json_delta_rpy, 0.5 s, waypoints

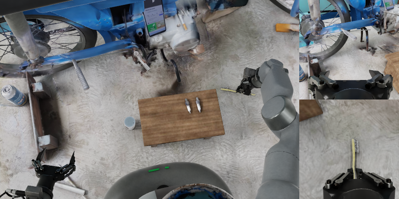R 515 -430 12, 7 20 -98, 94 -33 0, 6. L 294 340 381, 79 -20 -59, -26 -96 -3, 97. Camera 116 55 1483, 27 -4 -96, -14 -99 0

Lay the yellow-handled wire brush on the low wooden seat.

{"right": {"position": {"x": -28.4, "y": 25.1, "z": 190.2}, "rotation": {"roll": 0.0, "pitch": -0.2, "yaw": -23.6}, "grip": 0.00}}
